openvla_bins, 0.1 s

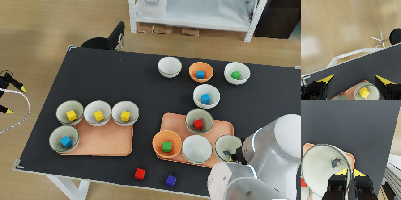R 289 222 881, -1 36 93, 4 93 -36, 8. L -502 1 939, 10 37 93, 37 -88 31, 84. Camera 940, 0 -58 -82

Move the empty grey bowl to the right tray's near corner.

127 132 133 128 128 128 0 128 128 128 128 128 128 254
